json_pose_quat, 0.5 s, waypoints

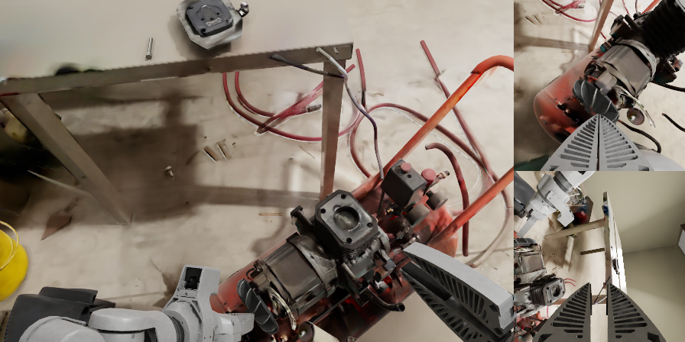R 540 42 865, 63 73 -29, 33 9 94, 26. L 499 268 535, 32 -29 -90, 0 -95 31, 0. Camera 363 142 1353, 47 19 -86, 21 -97 -10
{"right": {"position": [0.540, 0.042, 0.865], "rotation": [0.153, 0.351, 0.721, 0.577], "gripper": 0.026}, "left": {"position": [0.499, 0.268, 0.535], "rotation": [0.155, 0.974, 0.024, 0.163], "gripper": 0.000}}

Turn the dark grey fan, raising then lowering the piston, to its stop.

{"right": {"position": [0.540, 0.042, 0.866], "rotation": [0.153, 0.353, 0.721, 0.576], "gripper": 0.028}, "left": {"position": [0.515, 0.279, 0.543], "rotation": [0.160, 0.972, 0.027, 0.167]}}
